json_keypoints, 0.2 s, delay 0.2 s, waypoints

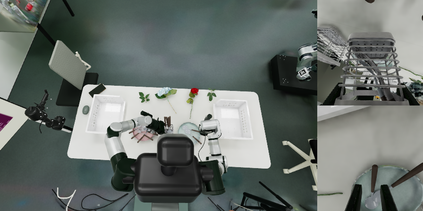R 314 -336 108, 2 -6 -100, -96 27 -4, 26. L 312 -12 138, -14 -72 -68, 96 6 -26, 78. Camera 49 44 1434, 35 0 -94, 1 -100 0
{"right": {"points": [311.2, -328.6, 227.9, 335.9, -342.0, 109.0, 291.8, -329.7, 107.3]}, "left": {"points": [329.2, 74.3, 219.8, 359.2, -8.9, 125.1, 265.1, -14.5, 150.6]}}

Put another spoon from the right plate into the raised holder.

{"right": {"points": [307.3, -332.4, 221.1, 328.3, -343.7, 101.3, 285.0, -329.6, 101.1]}, "left": {"points": [329.6, 73.8, 220.3, 339.1, -10.4, 130.8, 285.1, -13.1, 145.2]}}
